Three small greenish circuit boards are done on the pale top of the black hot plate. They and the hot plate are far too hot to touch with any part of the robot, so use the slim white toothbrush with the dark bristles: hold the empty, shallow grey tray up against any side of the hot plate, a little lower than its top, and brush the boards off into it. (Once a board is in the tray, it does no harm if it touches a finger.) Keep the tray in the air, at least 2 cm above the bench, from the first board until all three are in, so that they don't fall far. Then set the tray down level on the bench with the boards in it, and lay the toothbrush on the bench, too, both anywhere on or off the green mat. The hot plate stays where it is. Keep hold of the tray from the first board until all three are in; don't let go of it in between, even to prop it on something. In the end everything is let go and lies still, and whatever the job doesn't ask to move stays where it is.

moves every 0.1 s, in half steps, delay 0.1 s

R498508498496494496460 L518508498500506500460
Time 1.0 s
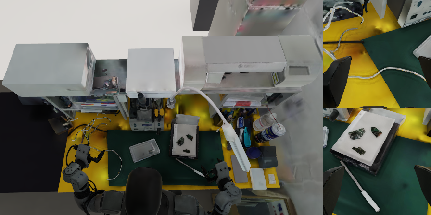C567 R557730276469558575594507533082e555726214 L419735299535559573592494461082e416732236

R496518496491490491460 L534516494500514500460
R491532493484480484468 L565528491502526504462
R489542491477472476487 L585538489503536506482
R487554491473466471500e524450479 L609546486503546506493e525520473
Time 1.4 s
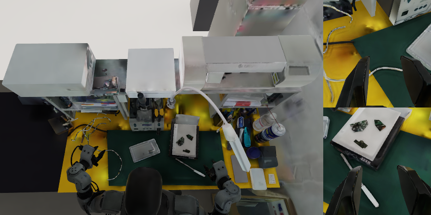C567 R555735275467567566591504542036e556723213 L429740297544559568586494450031e418735234

R485560490470462469500e529442485 L621550483503550506500e521516472
R477562488469460473500 L625548482504552504500
R479560492471460473500 L619546485506548501500
R483562488469462471500 L605542484504544504500
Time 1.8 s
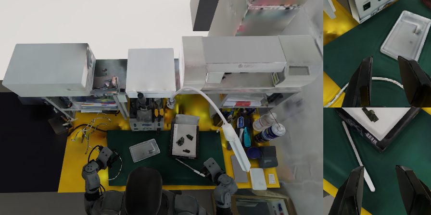C567 R552745273468584544578497562036e561715213 L449749295560559554569496428030e422738231

R486562485468462469500 L597540485504540504500
R486558485471466471500 L587538486503536506500
R489554489473468473500 L583538489502534504500
R493546489477474478500 L577534487502532504500
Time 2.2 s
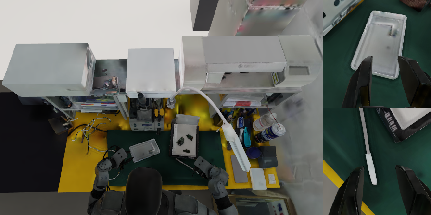C567 R550755272477595521562497579036e565709220 L465756292570560539551497414030e424740232

R495540489480478482500 L571534488502530504500
R497532488484486486500 L555526490504524502500
R499524492489490487500 L542520493504518502500
R501514494493496493500 L524508497502510502500
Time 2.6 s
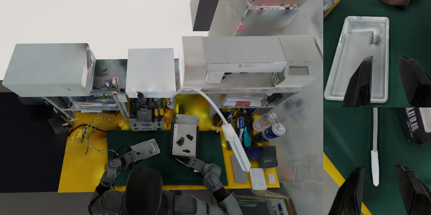C567 R549761270484598509552501585036e567707226 L475761290574560529538497407030e425741235

R502504498 L512500501
L504498502
R503496506
R503496506
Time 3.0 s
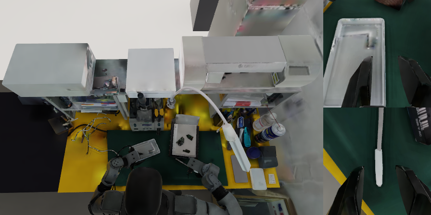C567 R549762269485599507552502586036e568707227 L477762290575561527536497407030e426741236

R502498504
R502498504
R502496504
R503496506
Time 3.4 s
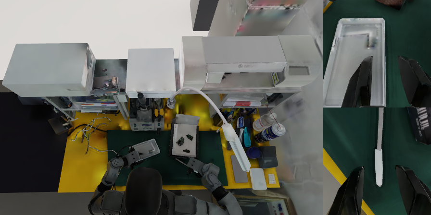C567 R549762269485599506552502585036e568707227 L477762290575561527536498407030e426741236

R503496506
R503496506
R503496506
R503496506
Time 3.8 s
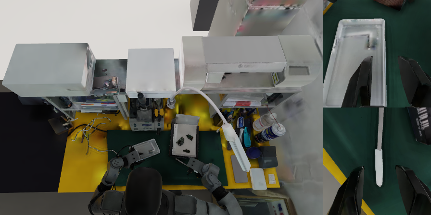C567 R549762269485599506552502585036e568707227 L477761290575561528536498407030e426741236

R503496506
R503496506
R503496506
R502496504
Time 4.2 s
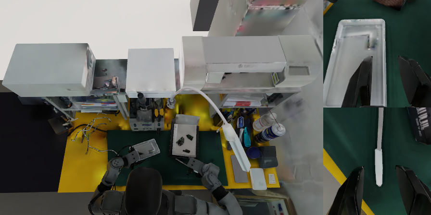C567 R549762269485599507552502586036e568707227 L477761290575561528536498407030e426741236

R502498504
hold
hold
hold
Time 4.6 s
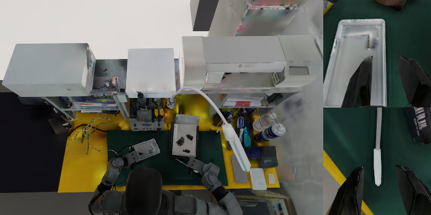C567 R549761269486599507552501586036e568707227 L477761290575561528536499407030e426741236

hold
hold
hold
hold
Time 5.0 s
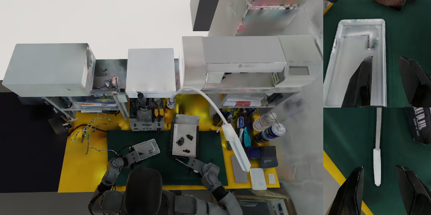C567 R549761270486599507552501586036e568707227 L477761290575561528536499407030e426741236

hold
hold
hold
hold
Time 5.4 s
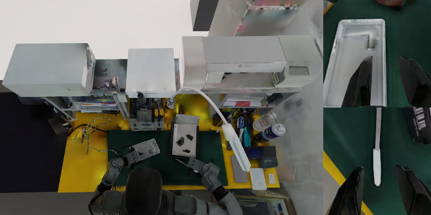C567 R549761270486599507552501586036e568707227 L477761290575561528536499407030e426741236

hold
hold
hold
hold
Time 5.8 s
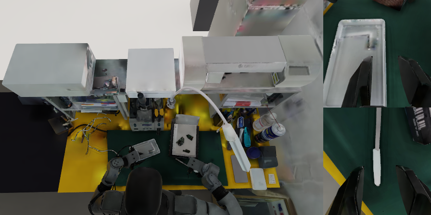C567 R549761270486599508552501586036e568707227 L477761290575561528536499407030e426741236

hold
hold
hold
hold
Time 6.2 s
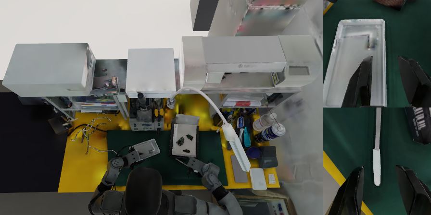C567 R549761270486599508552501586036e568707227 L477761290575561528536499407030e426741236

hold
hold
hold
hold
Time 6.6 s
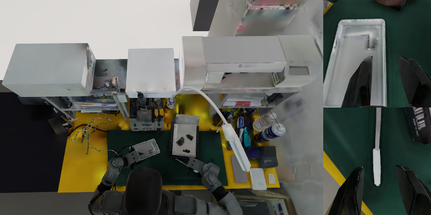C567 R549761270486599508552501586036e568707227 L477761290575561528536499407030e426741236

hold
hold
hold
hold
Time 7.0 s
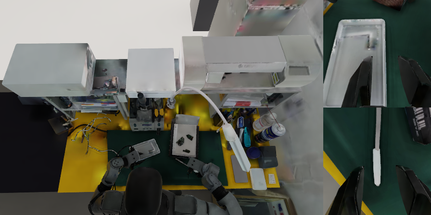C567 R549761270486599508552501586036e568707227 L477761290575561528536499407030e426741236

hold
hold
hold
hold
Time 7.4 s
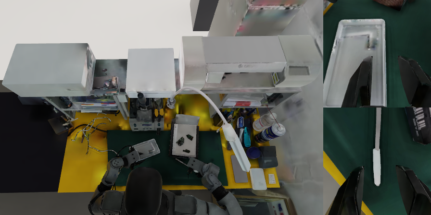C567 R549761270486599508552501586036e568707227 L477761290575561528536499407030e426741236

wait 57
R498516500 L500518500
R496534498500504500500 L500534498
R494550499 L500550498
R494556497500504500500 L500554500
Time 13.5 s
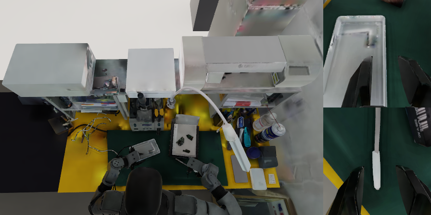C567 R548766270486599508553500585036e567709227 L477766290575560528536498407030e426741234

R498546496 L500546500
R498534496 L500536498
R498518498 L502520498
R498510500 L502508498
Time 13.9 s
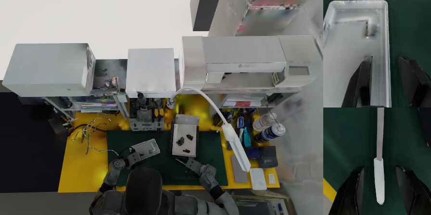C567 R548772269486599508554500584036e566712228 L477772290575560528536499407030e427742232

R498504500
hold
hold
R496502500
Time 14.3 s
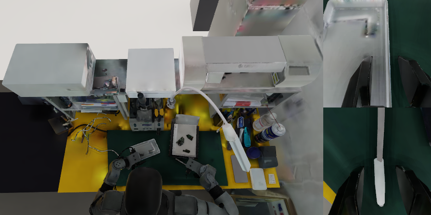C567 R549772269486599508554500584036e566713228 L477772290575560528536499407030e427742232

hold
hold
hold
hold
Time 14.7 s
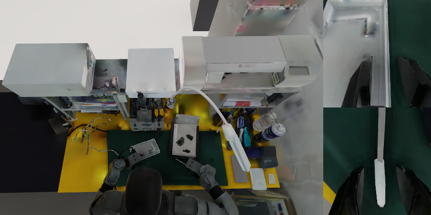C567 R548773269486599508554501584036e566713228 L477773290575561528536498407030e427742232

hold
hold
hold
hold
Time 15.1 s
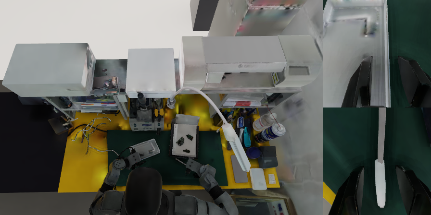C567 R548773269486599508554500584036e566713228 L477773290575561528536498407030e427742232

hold
hold
hold
hold
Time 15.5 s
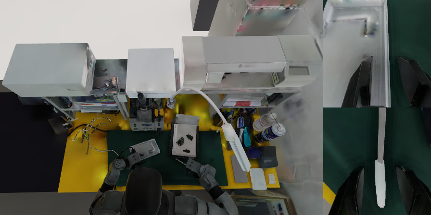C567 R548773269486599508554500584036e566713228 L477773290575561528536499407030e427742232

hold
hold
hold
hold
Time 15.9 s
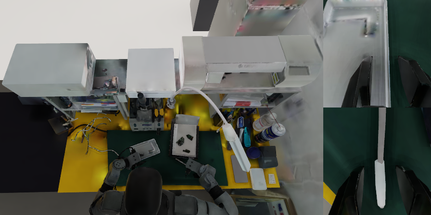C567 R548773269486599508554500584036e566713228 L477773290575561528536499407030e427742232

hold
hold
hold
hold
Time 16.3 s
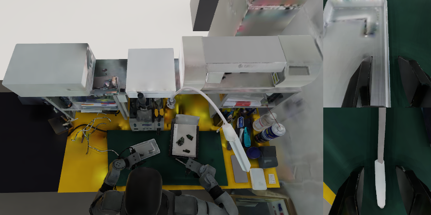C567 R548773269486599508554500584036e566713228 L477773290575561528536499407030e427742232

hold
hold
hold
hold
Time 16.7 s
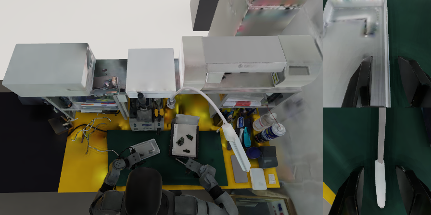C567 R548773269486599508554500584036e566713228 L477772290575561528536499407030e427742232

hold
hold
hold
hold
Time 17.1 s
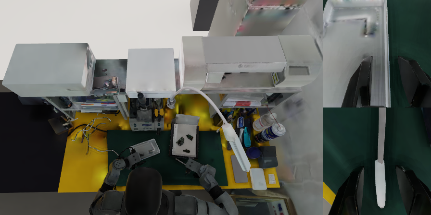C567 R548773269486599508554500584036e566713228 L477772290575561528536499407030e427742232

hold
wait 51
R500500500500500500465 L500500500502502500470
R500500500500500500465 L500502500500502500470
R500498500500500500480 L498502500500500500484
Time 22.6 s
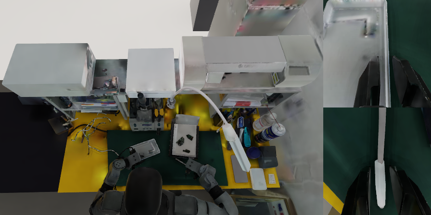C567 R548773269486599508554500584011e566713228 L477772290575560528535499406002e427742232

R500500500500500500490
R500500500500500500490
R500500500500500500490 L498504500
L498504500
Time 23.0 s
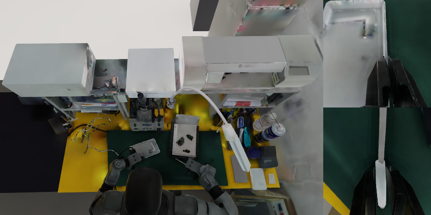C567 R548773269486599508554500584011e566713228 L477772290575560528535499406002e427742232

hold
hold
hold
hold
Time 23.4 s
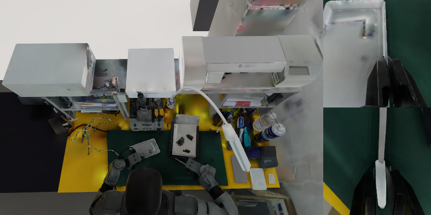C567 R548773269486599508554500584011e566713228 L477772290575560528535499406002e427742232

hold
hold
hold
hold
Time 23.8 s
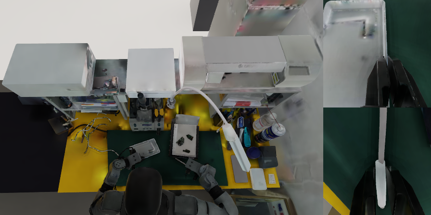C567 R548773269486599508554500584011e566713228 L477772290575560528535499406002e427742232

hold
hold
hold
hold
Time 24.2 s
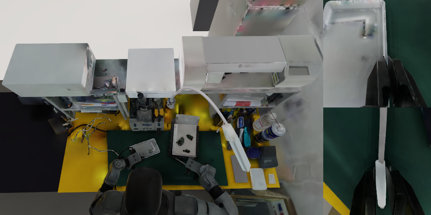C567 R548773269486599508554500584011e566713228 L477772290575560528535499406002e427742232

hold
hold
hold
hold
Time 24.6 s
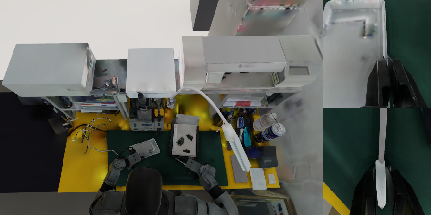C567 R548773269486599508554500584011e566713228 L477772290575560528535499406002e428742232

hold
hold
hold
hold
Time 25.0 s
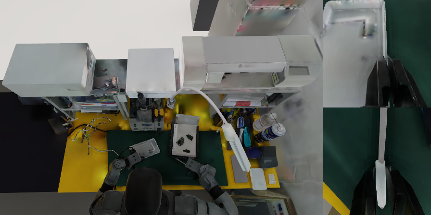C567 R548773269486599508554500584011e566713228 L477772290575560528535499406002e428742232

hold
hold
hold
hold
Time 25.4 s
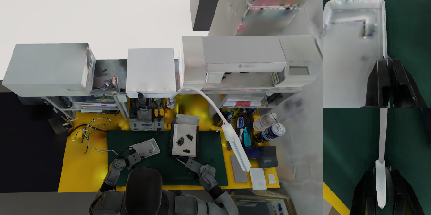C567 R548773269486599508554500584011e566713228 L477772290575560528535499406002e428742232

hold
hold
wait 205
R503484494502500504491 L498488498
R507470487505500508491 L498474496500502500498
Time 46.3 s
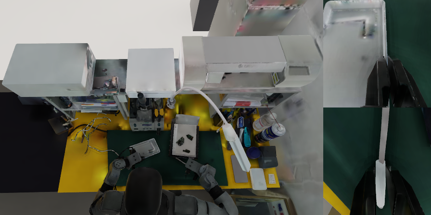C567 R549772269486599508554500584010e566712226 L477772290575560528536499407002e427741232

R508444495507494513491 L500454482500516500498
R507426509510490517491 L502440468502530500498
R515416541507480513491 L510434449506548495498
R521416562505472510491 L511442434505558493498
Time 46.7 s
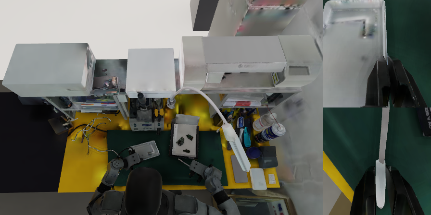C567 R551762269478597510550502587010e567706224 L476766284576563516523497403002e424739234

R528438567500470500491 L528450428507560493498
R528464555492474497491 L544454427505558493498
R527484541487480493491 L570466438505544493498
R528496531485484492491 L581480451504530496498
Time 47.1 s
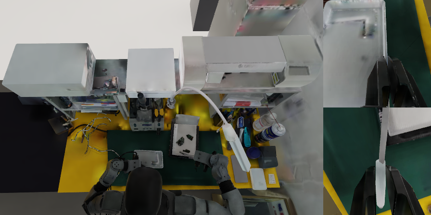C567 R555752283479597509533499594011e568701233 L483760273579561492491498400002e422738238

R529504523485486490491e497486547 L589492468504514498498
R531502523489486487491e495488545 L590500478
R530504519487486487491 L589504484502500500498
R526502521489486489491 L587508486502498500498
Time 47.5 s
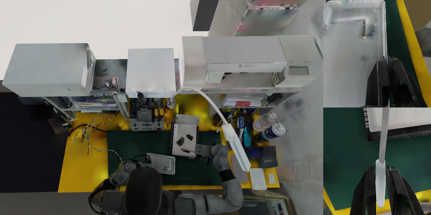C567 R559751288484599502523502597011e568700242 L499759269579560488487498401002e430742246

R527500527491488489491 L587508488502496502498
R529496527491488487491 L585508491502496502498
R529494529491488487491e488494542 L576508492504496502498
R531494529491486487491e486488542 L566508495
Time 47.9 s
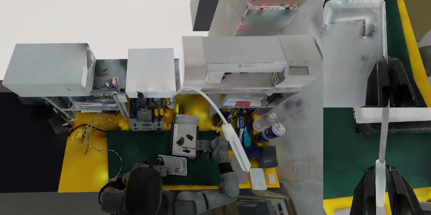C567 R562750295490599497514504599011e566702250 L513761267579561491491497400002e442746250

R528496521491488489491 L550502497504498500498
R524500515491490491491 L538496500
R517498510495496494491 L522494502506500497498
R510498503 L514490502506502495498
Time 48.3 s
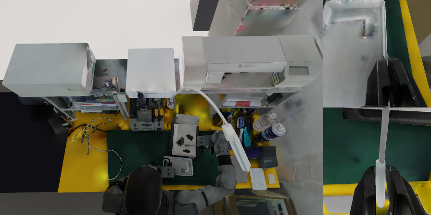C567 R565750299496600493507507599011e564701255 L520763266578562492493496400002e448747251

R506498499 L510486501505502493498
R502496502 L510484501505502493498
R502496502 L510484501505502493498
R500494502 L510484501505504493498
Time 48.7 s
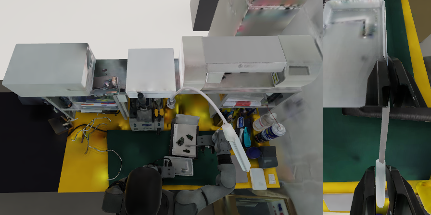C567 R566750299497600492508508599011e564701256 L520764266577563492493496400002e449747251

R500494504 L510484501505504493498
R500494504 L510484501505504493498
R502494504 L510484501505504493498
R500494502 L510482501505504493498
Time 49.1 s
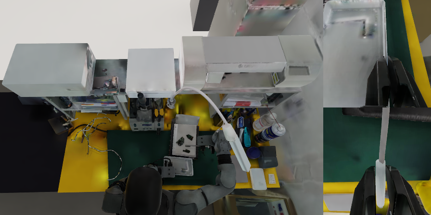C567 R566750299496600492508508599011e564701256 L520763267578563493493497400002e449747251

R500494504 L508486501505502493498
R500494504 L504490500
R502494504 L504492500
R500494504 L502494500
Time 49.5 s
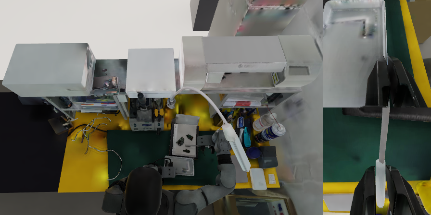C567 R566750299496600492508509599011e564701256 L521762267579561493492498400002e449747251

R500494504 L502496500
R500494502 L502496500
R500494502 L502496500
R500494502 L502496500
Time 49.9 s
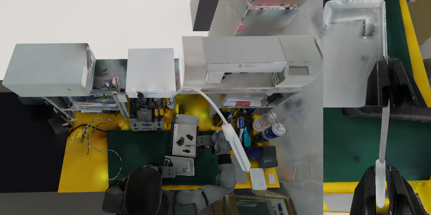C567 R566750299496600492508508599011e564701256 L521762266579561493492498400002e449747251

R502496502 L502496502
R502496502 L502496502
R502496502 L502496500
R500496502 L502496500
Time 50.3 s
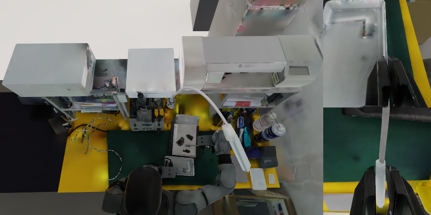C567 R566750299496600492508508599011e564701256 L521762266579561493492498400002e449747251

R500496502 L502496502
R500496502 L502496502
R500496502 L500496502
R500496502 L502496500
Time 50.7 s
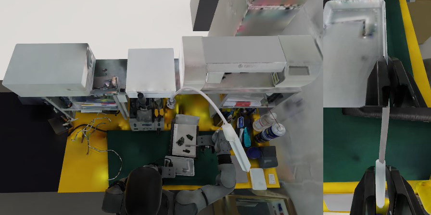C567 R566750299496600492508508599011e564701256 L521762266579561493492498400002e449747251

R502496502 L502496502
L502496502
L502496500
L502496500
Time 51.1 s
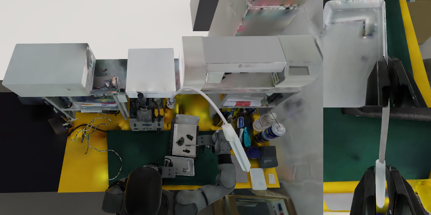C567 R566750299497600492508508599011e564700256 L521762266579561493492498400002e449747251

L502496502
L502496500
L502496500
L502496500
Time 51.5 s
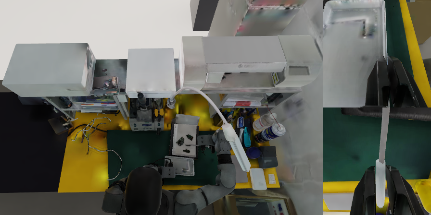C567 R566750299497600492508508599011e564700256 L521762266579561493492498400002e449747251

L500496502
L500496502
L502496500
hold
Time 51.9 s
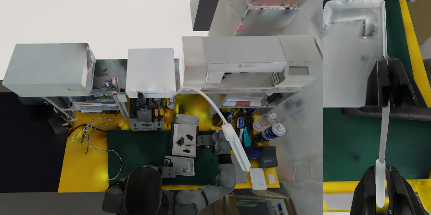C567 R566750299497600492508508599011e564700256 L521762266579561493492499400002e449747251

hold
hold
hold
hold
